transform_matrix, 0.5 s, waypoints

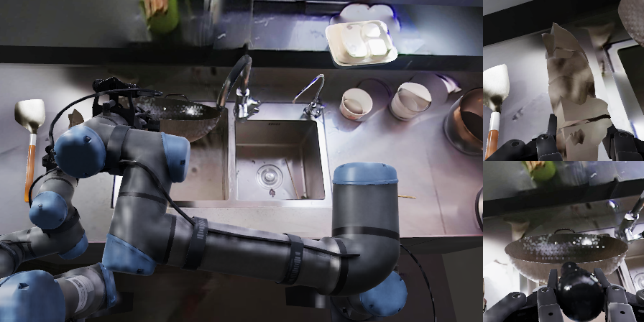R 403 164 645, 63 -10 -77, -15 -99 0, 36. L 430 400 367, 77 11 -63, -5 -97 -23, 40. Camera 0 0 1396, 36 -9 -93, -4 -100 8
right matrix: 0.759 -0.151 0.634 0.403 -0.113 -0.988 -0.100 0.164 0.641 0.004 -0.767 0.645; gripper: 0.036
left matrix: 0.637 -0.055 0.769 0.430 -0.212 -0.971 0.106 0.400 0.742 -0.231 -0.630 0.367; gripper: 0.040

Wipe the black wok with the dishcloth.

right matrix: 0.636 -0.055 0.769 0.321 -0.034 -0.998 -0.043 0.136 0.771 0.001 -0.637 0.580; gripper: 0.000
left matrix: 0.641 -0.016 0.767 0.466 -0.069 -0.997 0.036 0.441 0.764 -0.076 -0.640 0.300; gripper: 0.002
